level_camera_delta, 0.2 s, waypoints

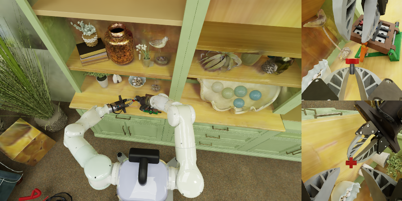R -105 1085 691, -63 65 42, -68 -72 9, 35. L -147 1120 712, 82 24 52, 30 60 -74, 6. Camera 1222, 1 84 54, 100 -1 0

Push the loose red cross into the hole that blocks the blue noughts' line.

R500500501500501500499 L499500499500499499494
